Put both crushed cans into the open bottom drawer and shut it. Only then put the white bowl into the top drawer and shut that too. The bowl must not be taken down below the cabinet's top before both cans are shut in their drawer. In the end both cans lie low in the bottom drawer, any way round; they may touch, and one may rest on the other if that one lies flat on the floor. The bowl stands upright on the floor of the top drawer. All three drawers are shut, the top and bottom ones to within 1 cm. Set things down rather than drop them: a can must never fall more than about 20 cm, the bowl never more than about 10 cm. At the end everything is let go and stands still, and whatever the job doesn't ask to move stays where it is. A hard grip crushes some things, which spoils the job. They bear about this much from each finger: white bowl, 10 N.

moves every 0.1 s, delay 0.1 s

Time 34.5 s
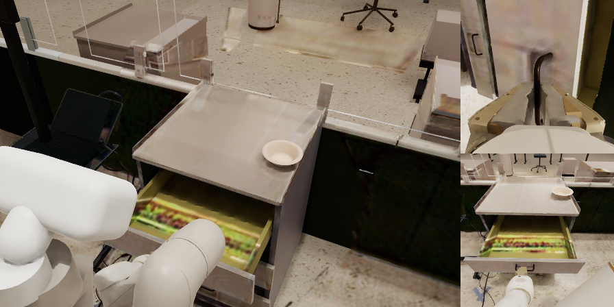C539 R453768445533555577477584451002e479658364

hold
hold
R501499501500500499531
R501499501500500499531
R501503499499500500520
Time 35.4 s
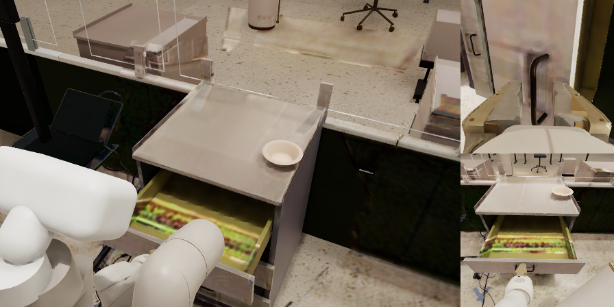C539 R453767446533554578478584451031e479657363

R497496490
R492490481
R493475478
R495467477
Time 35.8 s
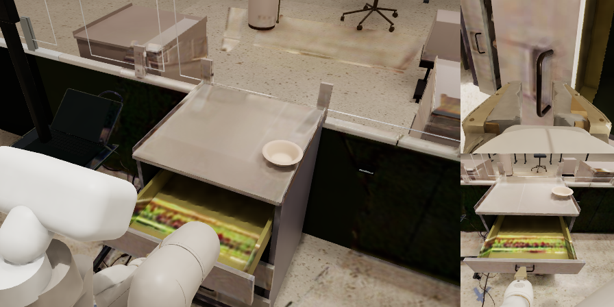C539 R450765440533555577477583450031e476655355

R513452491
R526444505
R542449518502503500500
R547459527501503500500
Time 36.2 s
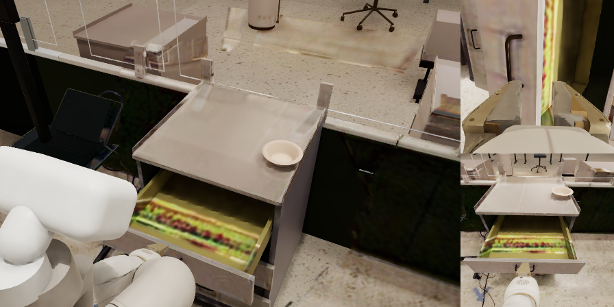C539 R456748438532556577479583448031e463648326

R549471533
R549477536499502502500
R549481537498501502500
R547480538499501502500
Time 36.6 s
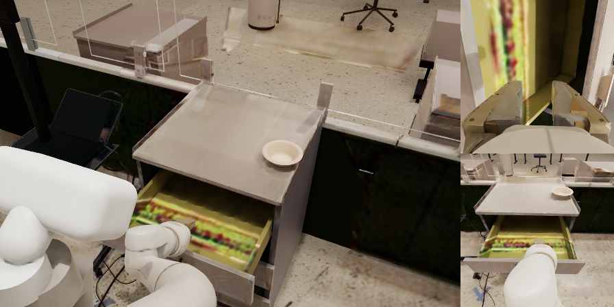C539 R476736452533557575478582448031e468648324

R547481537
R547481537499501503500
R547481538498501503500
R547480539
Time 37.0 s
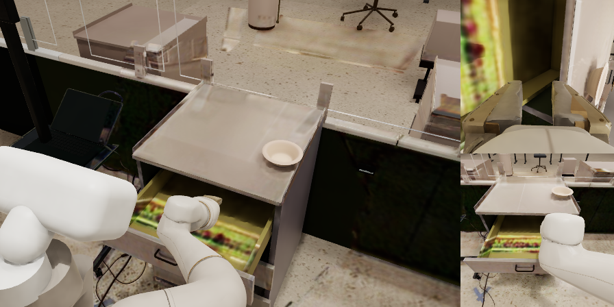C539 R496727467533559574477581446031e478651332

R546481539499500502500
R547482538
R547481538499501501500
R547482538498501502500
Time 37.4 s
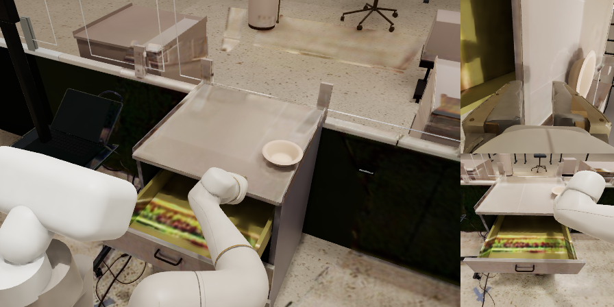C539 R515718482532561573476579444031e487655343

R545483539
R544485538499501501500
R535495535
R528504533
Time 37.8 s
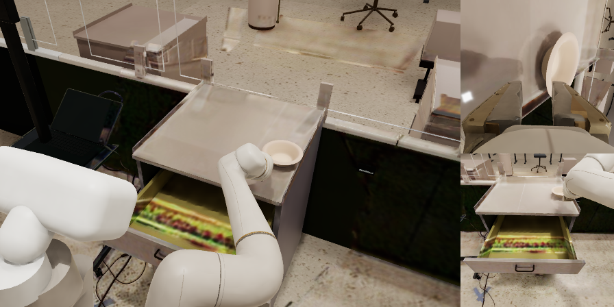C539 R534711497531563571474578443031e494661358

R519511526
R512514520
R505509511
R501503505
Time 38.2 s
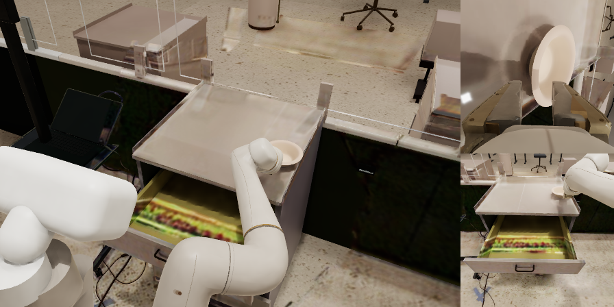C539 R541715507531563571474577442031e498667368

R501498501
hold
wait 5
R502505507
R505510512
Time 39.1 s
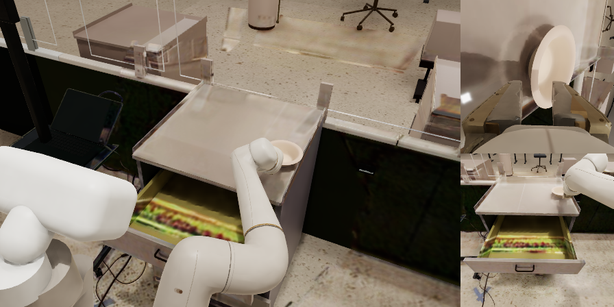C539 R542715508531563571474578443031e498668370

R505514514
R506513514
R504511512499500501495
R503509509499500501495
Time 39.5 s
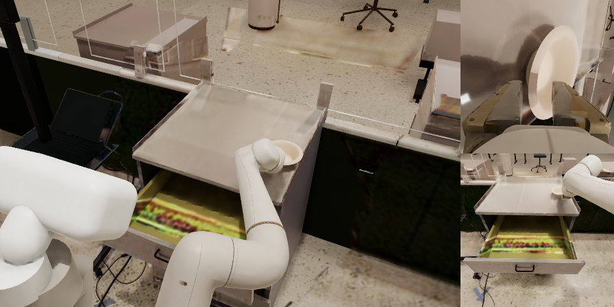C539 R544719513531563571474577442030e499671375

R501505504500500500494
R500503501500500500494
R500501500500500500494
R500501500500500501494
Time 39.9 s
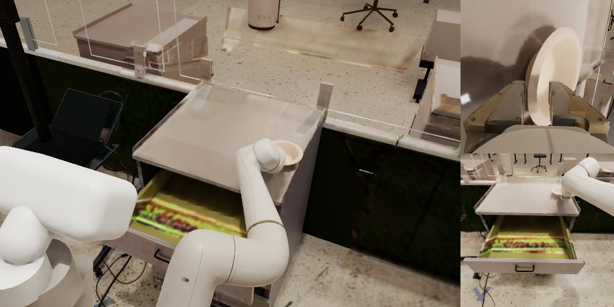C539 R545721515531563571474577442022e500672377

R500501500500500501494
R500500499500500500494
R500500499500500500494
R500500499500500500495
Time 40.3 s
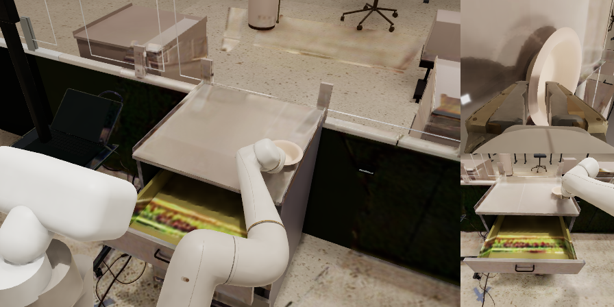C539 R544721515531564571474577442014e500672377

R500500499500500500495
R500500499500500500495
hold
hold
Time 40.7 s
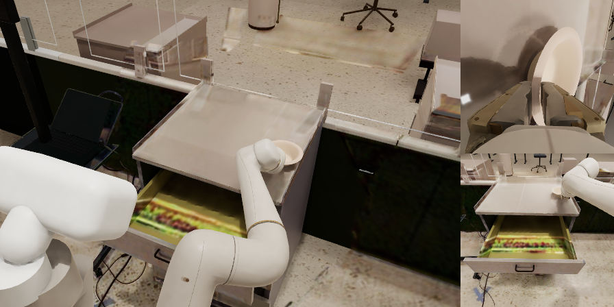C539 R545721515531564571474577442005e500672377

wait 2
R498491497
R497482493
R496474490
R496471489
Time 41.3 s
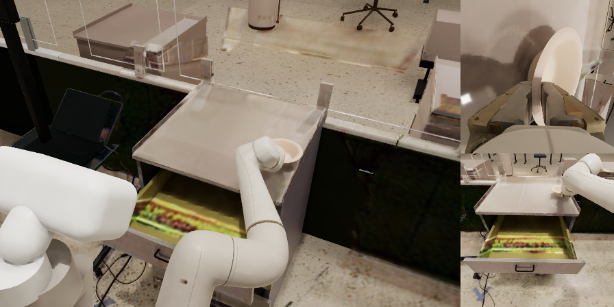C539 R543717513531564571474577442004e499671375

R498482494
R500494498
hold
hold
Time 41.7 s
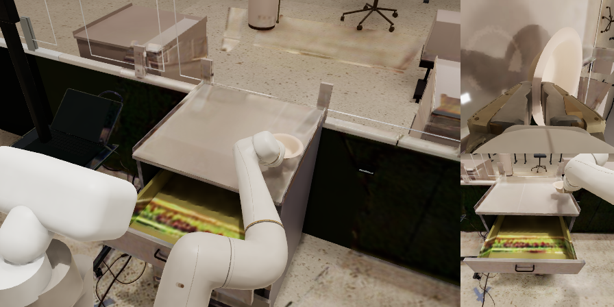C539 R543711511531563571474577442004e498668372

R493500491
R486500481
R482497472
R479498467
R474497461
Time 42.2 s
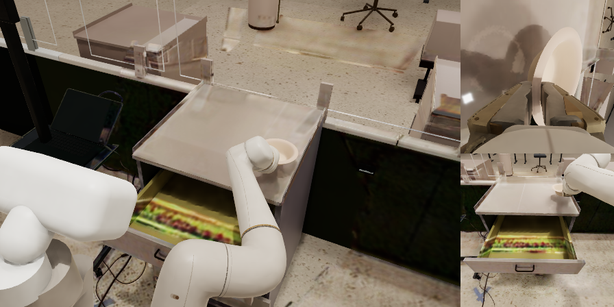C539 R536712502530564571473577442004e496664363

R471497457
R469496453
R468497452
R468496452
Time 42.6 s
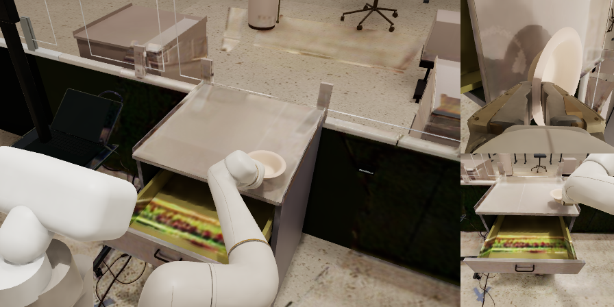C539 R523712485530564571473577442004e489657346

R468496452
R467497451
R468497451
R467507457
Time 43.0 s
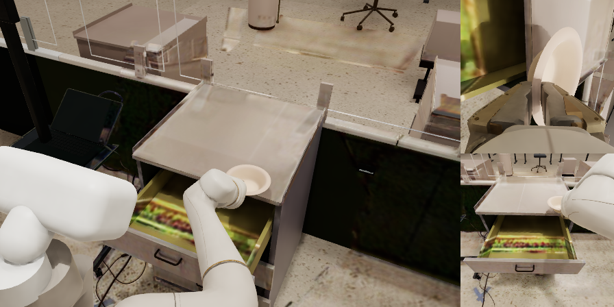C539 R509712465530564571473577442004e478651327

R465517462
R468533479
R473544493
R474553504
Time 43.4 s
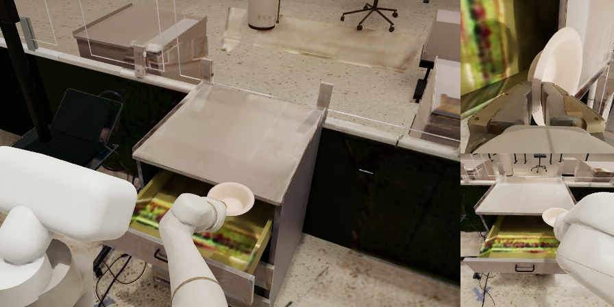C539 R496721453532563571473578443004e468649318

R476555510
R484554517
R492551523
R501544529
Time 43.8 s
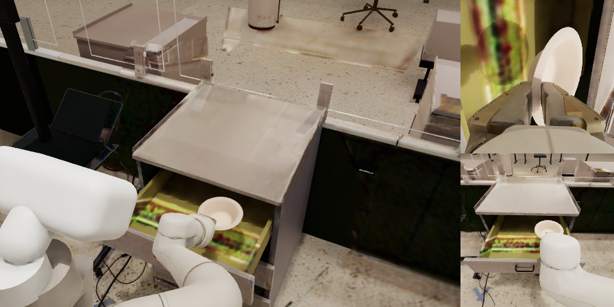C539 R490742458532562571474578443004e477651331

R507539532
R513534534
R514533534
R513530532
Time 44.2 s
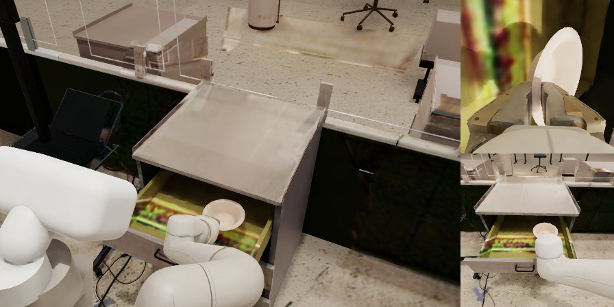C539 R493756471531563571474578443004e489658350

R511529529
R509526522
R507524517
R505518512
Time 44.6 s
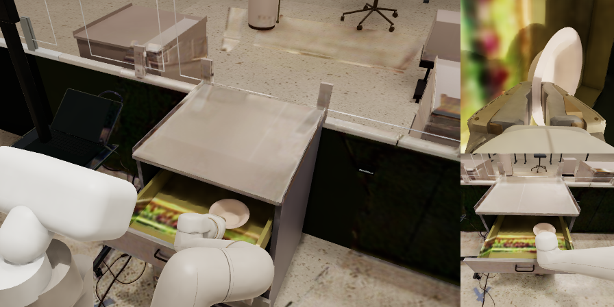C539 R498766481531563571474577442004e496665363

R503514508
R502507504500500500522
R501503502500500500522
R500501501500500500512
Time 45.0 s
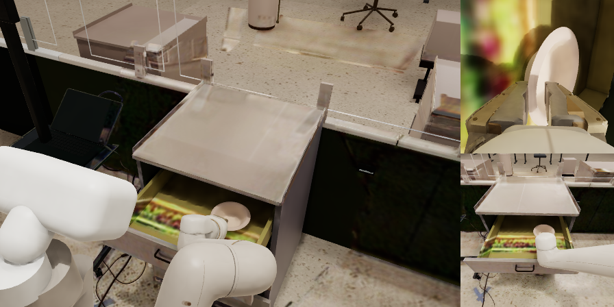C539 R499770484531563571474577442019e498668367

hold
hold
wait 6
R497493493
R494486485
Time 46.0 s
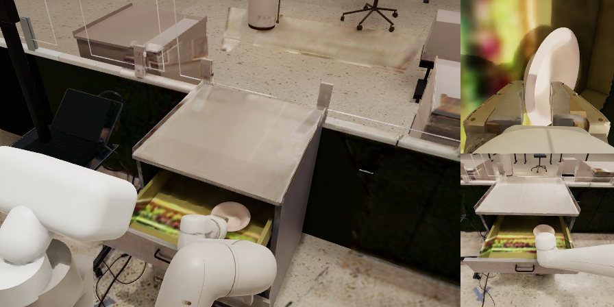C539 R498771484530564571474577442025e497668366

R491479478
R489476474
R486470469
R485467465
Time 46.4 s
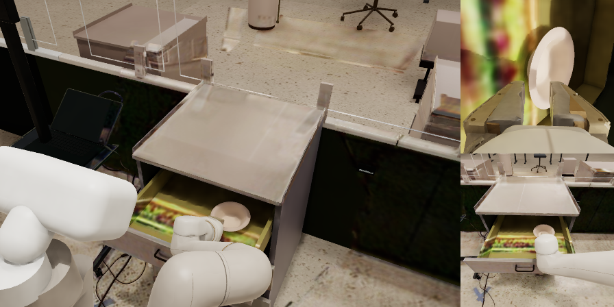C539 R494763475530564571473577442025e492662356

R483465458
R481465453
R478473446500500499488
R476483441500500499488
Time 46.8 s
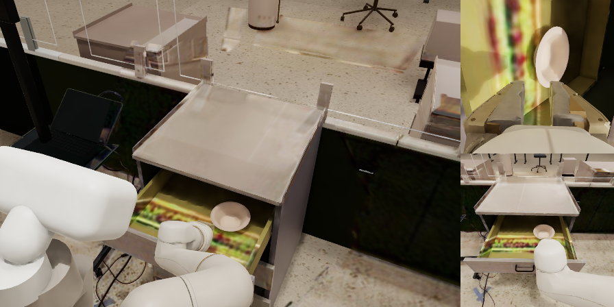C539 R486751457530565570473576441023e479653336

R476495441501500498486
R478503443501501498491
R486523461500500498492
R494538479
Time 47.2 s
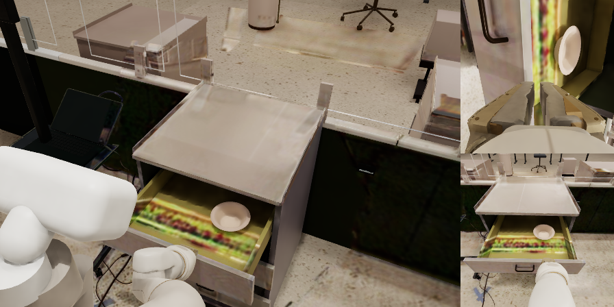C539 R476751435531563571472577443002e462648318

R496546493
R498543502
R503529512
R507516519
